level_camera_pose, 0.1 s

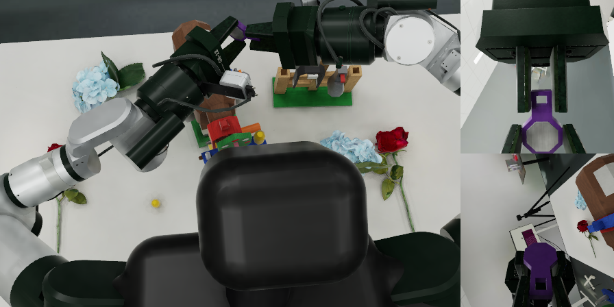R 41 710 354, -93 32 15, 27 91 -31, 19. L 3 726 367, 68 5 73, 27 91 -31, 39. Camera 1192, 0 98 22, 100 0 0
R510678338407532515527591469019 L501682342568505573527591469039

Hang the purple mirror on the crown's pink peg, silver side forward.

R510678339407532515527591469000 L501682342568505573527591469058
